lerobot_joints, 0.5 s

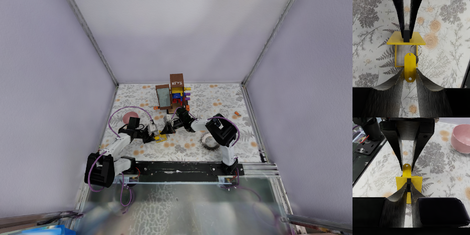R joints 44 115 59 31 -62 -22, 223 114 87, -31 93 -20, 95 32 0, 8. L joints -9 65 28 -27 45 48, 196 174 55, 21 -74 -64, -95 -32 6, 22. Camera -173 -1 957, 51 2 -86, 1 -100 -2
{"right_j1.pos": 44.5, "right_j2.pos": 115.5, "right_j3.pos": 59.3, "right_j4.pos": 31.3, "right_j5.pos": -61.8, "right_j6.pos": -21.6, "right_grip.pos": 9, "left_j1.pos": -9.4, "left_j2.pos": 64.6, "left_j3.pos": 28.1, "left_j4.pos": -26.5, "left_j5.pos": 44.8, "left_j6.pos": 48.4, "left_grip.pos": 25}

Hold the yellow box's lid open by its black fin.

{"right_j1.pos": 40.9, "right_j2.pos": 123.2, "right_j3.pos": 51.8, "right_j4.pos": 71.8, "right_j5.pos": -66.6, "right_j6.pos": 0.9, "right_grip.pos": 0, "left_j1.pos": -9.1, "left_j2.pos": 64.9, "left_j3.pos": 27.0, "left_j4.pos": -24.5, "left_j5.pos": 42.0, "left_j6.pos": 48.0, "left_grip.pos": 0}
